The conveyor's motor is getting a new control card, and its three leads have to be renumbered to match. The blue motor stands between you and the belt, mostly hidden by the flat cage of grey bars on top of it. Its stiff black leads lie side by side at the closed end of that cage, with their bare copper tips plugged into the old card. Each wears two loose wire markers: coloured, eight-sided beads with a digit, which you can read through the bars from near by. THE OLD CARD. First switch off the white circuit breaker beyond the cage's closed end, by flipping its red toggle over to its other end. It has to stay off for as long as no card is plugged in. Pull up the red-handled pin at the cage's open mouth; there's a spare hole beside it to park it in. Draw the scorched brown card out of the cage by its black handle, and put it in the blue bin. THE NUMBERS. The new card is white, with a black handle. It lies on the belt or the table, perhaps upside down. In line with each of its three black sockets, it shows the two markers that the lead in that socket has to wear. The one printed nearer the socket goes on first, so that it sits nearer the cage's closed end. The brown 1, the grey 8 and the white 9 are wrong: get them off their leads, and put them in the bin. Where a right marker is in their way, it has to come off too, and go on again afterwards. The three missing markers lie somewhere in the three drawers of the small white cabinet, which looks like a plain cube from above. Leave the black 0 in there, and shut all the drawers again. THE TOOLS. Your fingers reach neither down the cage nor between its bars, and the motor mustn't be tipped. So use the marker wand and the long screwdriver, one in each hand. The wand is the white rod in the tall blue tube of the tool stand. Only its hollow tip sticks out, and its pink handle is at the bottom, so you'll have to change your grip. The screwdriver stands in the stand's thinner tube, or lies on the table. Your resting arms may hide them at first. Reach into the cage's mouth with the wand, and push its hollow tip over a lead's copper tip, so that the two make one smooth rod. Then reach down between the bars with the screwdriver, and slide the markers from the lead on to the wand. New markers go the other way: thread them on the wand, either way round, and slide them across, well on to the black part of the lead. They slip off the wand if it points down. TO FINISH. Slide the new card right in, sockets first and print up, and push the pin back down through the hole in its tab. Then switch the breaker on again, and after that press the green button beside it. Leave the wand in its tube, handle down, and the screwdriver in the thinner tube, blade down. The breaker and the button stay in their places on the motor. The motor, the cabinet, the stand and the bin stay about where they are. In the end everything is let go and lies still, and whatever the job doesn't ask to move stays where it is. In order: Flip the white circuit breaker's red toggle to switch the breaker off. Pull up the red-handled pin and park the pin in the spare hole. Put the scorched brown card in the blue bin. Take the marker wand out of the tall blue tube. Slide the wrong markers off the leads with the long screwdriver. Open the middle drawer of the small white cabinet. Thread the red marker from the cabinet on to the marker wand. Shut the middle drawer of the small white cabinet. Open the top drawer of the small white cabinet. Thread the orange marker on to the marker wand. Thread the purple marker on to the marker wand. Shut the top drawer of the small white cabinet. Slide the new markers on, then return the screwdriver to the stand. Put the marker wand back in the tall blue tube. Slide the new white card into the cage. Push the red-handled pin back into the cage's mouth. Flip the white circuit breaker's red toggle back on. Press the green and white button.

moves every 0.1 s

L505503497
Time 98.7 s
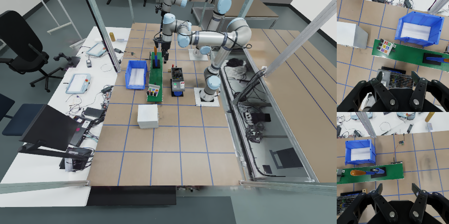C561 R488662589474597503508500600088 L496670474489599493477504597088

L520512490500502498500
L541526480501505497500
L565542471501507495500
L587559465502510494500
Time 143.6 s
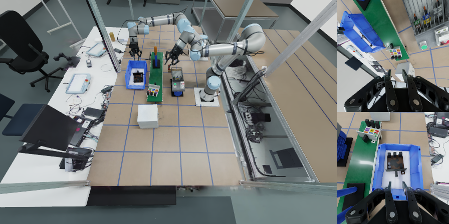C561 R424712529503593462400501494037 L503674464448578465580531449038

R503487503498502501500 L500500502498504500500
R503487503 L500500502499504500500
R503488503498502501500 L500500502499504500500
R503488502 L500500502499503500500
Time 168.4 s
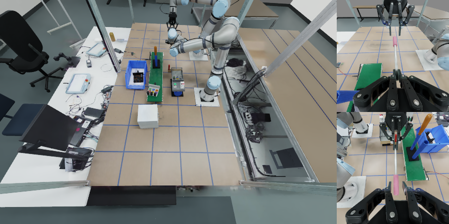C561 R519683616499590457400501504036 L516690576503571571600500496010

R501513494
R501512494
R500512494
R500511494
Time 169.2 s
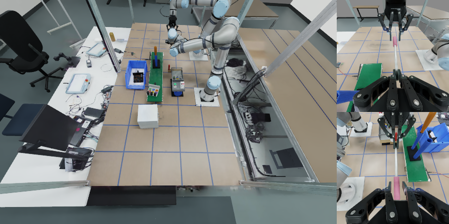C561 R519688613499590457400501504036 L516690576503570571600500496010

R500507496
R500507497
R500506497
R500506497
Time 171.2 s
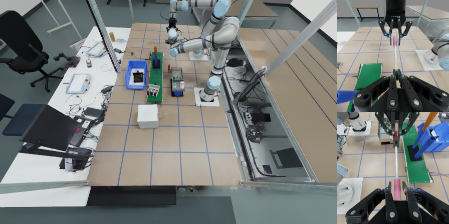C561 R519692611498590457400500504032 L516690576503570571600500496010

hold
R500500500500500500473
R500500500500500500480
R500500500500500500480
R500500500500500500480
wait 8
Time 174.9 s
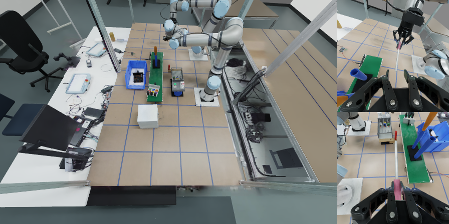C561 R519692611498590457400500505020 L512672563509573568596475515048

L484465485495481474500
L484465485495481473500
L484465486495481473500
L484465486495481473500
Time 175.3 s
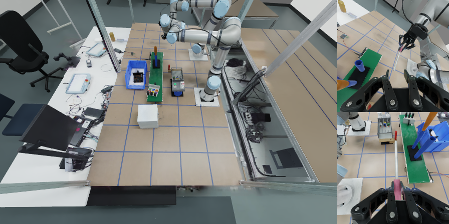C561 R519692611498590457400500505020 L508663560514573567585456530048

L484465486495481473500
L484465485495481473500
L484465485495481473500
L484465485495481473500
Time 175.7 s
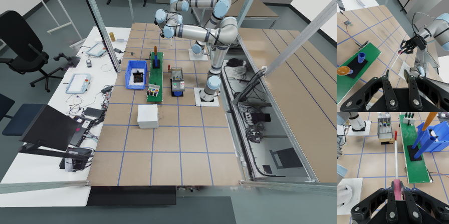C561 R519692611498590457400500505020 L504654557520572566567441544048

L484464486495481473500
L484464486494482473500
L484464486494482473500
L484464486494482473500
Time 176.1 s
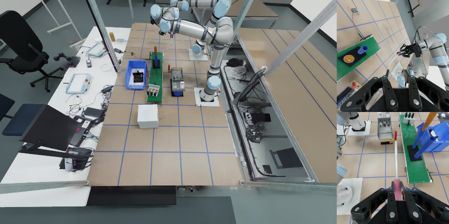C561 R519692611498590457400500505020 L500646553526570566545430556048

L484465486495481473500
L483465486495481474500
L483465485495481474500
L483465485495481474500
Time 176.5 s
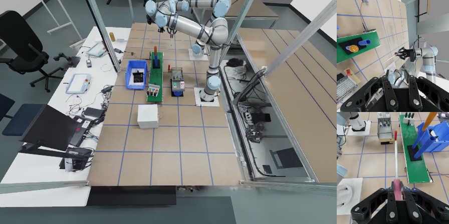C561 R519692611498590457400500505020 L497637550530567568520426564048

L483465485495481473500
L483465486495481473500
L484465486495481473500
L484464486495481473500
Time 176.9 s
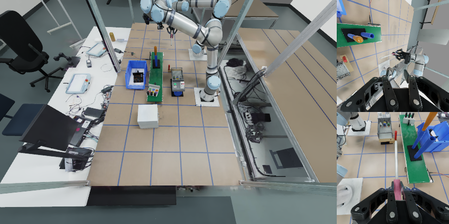C561 R519692611498590457400500505020 L493628547534563570493427568048

L484464486495481473500
L483464486495481473500
L483465486495481473500
L487474489496486479500
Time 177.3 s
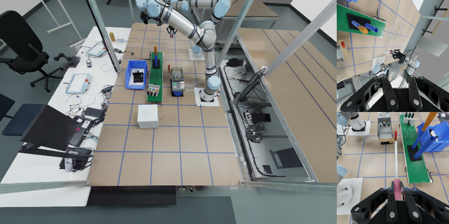C561 R519692611498590457400500505020 L489619544536558573467435568048

L491483492497491486500
L494491495498495492500
L497496498499497496500
L498498499
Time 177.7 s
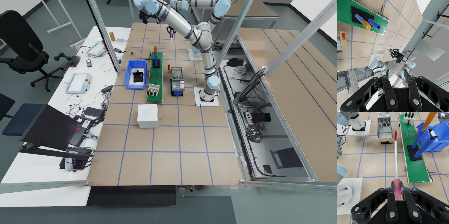C561 R519692611498590457400500505020 L487616542537556574457440567048

hold
L495505499500498498500
L487518496499496494500
L475538492497491488500
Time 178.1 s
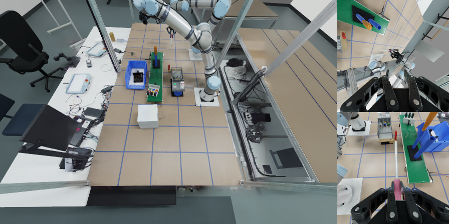C561 R519692611498590457400500505020 L486617542536556575454441566048

L464562487496485480500
L456586481494480473500
L453606476493476467500
L457621472493474463500
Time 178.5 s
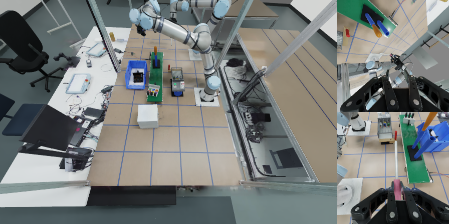C561 R519692611498590457400500505020 L476635538536552578434456560048

L469597477494479471500
L477600476495479470500
L486599476495480471500
L492599476495480470500
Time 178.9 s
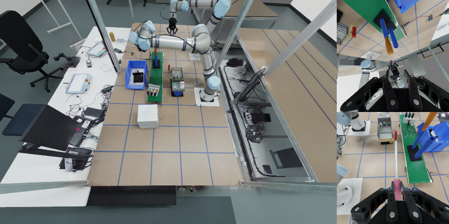C561 R519692611498590457400500505020 L469660532534546582415478548048

L498592478495482472500
L501573483496485478500
L503549489498490485500
L503530494499494492500
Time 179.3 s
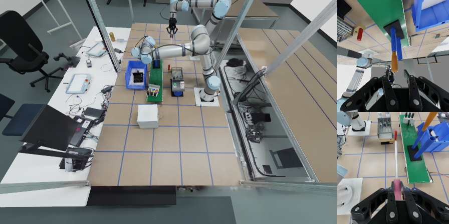C561 R519692611498590457400500505020 L469678527532543585407498536048

L502516497500497496500
L502508498
L501504499
L501502500
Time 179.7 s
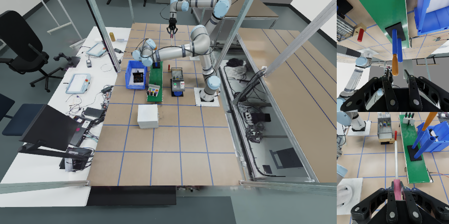C561 R519692611498590457400500505020 L469681527531542585406500534048

hold
hold
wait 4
R498504496
R494515485500499500490
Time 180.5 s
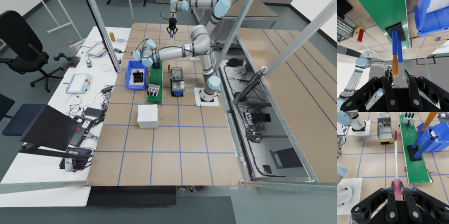C561 R519692611498590457400500505020 L469681527531542585406500534048

R490532468499498500490
R489550448499497500490
R492566428498495500490
R499575412498495500490
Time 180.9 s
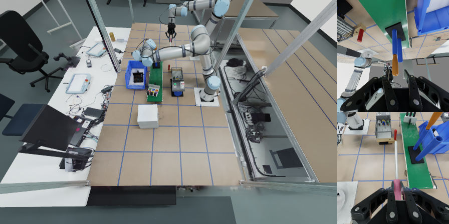C561 R516703601498590456400499503020 L469681527531542585406500535048

R509579403498494499490
R519575403497495499490
R525565413497495499490
R525550432498496499490
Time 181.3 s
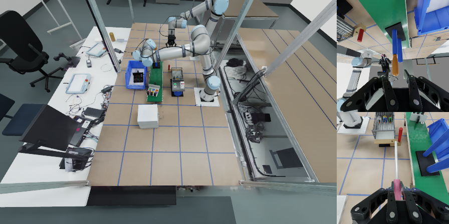C561 R518720578501589454400500498020 L469681527531542585406500535048

R520533455499497499490
R514520473
R508511486
R505505493
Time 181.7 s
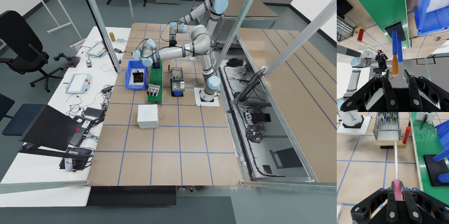C561 R522726570502589454400500496020 L469681527531542585406500535048

R503503497
R502502498
R501501499
hold
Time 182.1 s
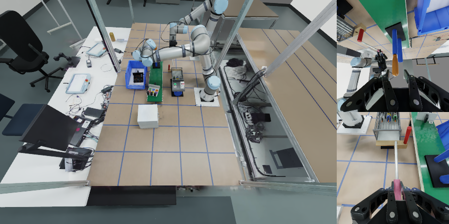C561 R522727569502589454400500496020 L469681527531542585406500535048

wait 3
L502503505
L504505510
L505507515
L506507517
L505506515
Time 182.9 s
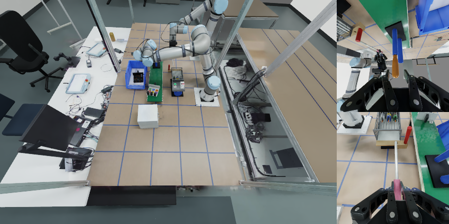C561 R522727569502589454400501496020 L470682529531542585406500535048

L505506515
L505505514
L505505514
L504504511
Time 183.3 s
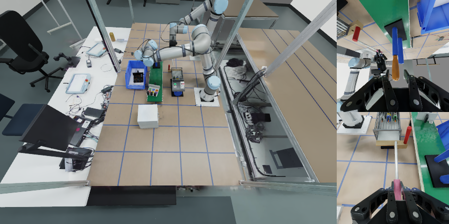C561 R522727569502589454400500496020 L471684533531542585406500535048

L504503510
L504503510
L504503510
L503503509
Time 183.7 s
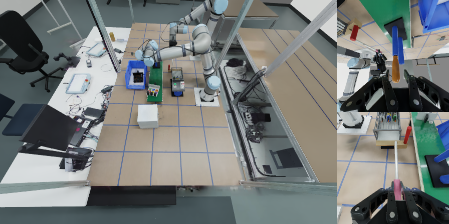C561 R522727569502589454400500496020 L472685535531542585406500535048

L503502507
L502502507
L502502507
L502502507
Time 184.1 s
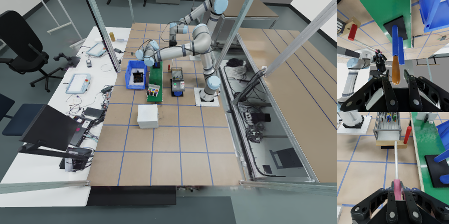C561 R522727569502589454400500496020 L473686537531542585406500535048

L502502506
L502502506
L502501505
L502501505
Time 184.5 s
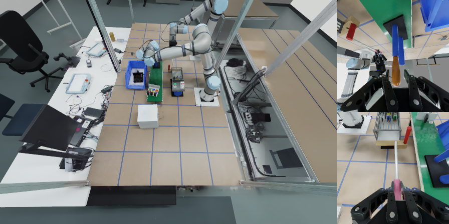C561 R522727569502589454400500496020 L473687538531542585406500535048

L502501504
L502501504
L502501504
L502500504
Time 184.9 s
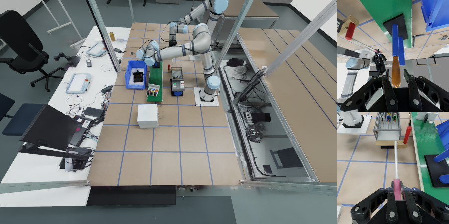C561 R522727569502589454400500496020 L473687539531542585406500535048

L502500504
L501500504
L501500504
L501501505
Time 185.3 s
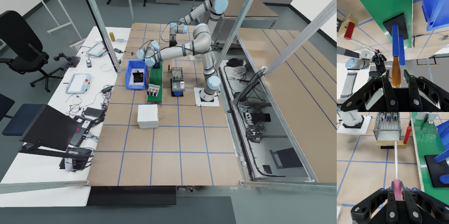C561 R522727569502589454400500496020 L474687540531542585406500535048

L501501505
L502501504
L501501503
L501500502
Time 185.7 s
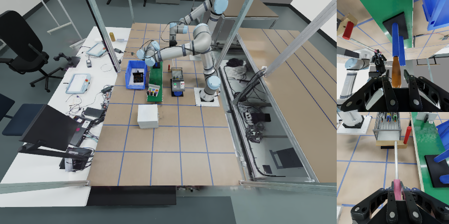C561 R522727569502589454400500496020 L474688540531542585406500535048

hold
hold
hold
L500499501500500500460
L500499500500500500460
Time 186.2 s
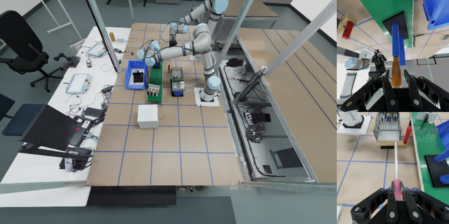C561 R522727569502589454400500496020 L474688541531542585406500535048

L500500500500500500460
hold
L500500500500500500465
L500500500500500500475
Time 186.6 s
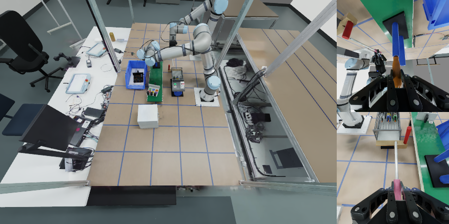C561 R522727569502589454400500496020 L474688541531542585406500535025

L500500500500500500475
L500500500500500500475
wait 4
L500492500
L500484500
L500470500
L500458500
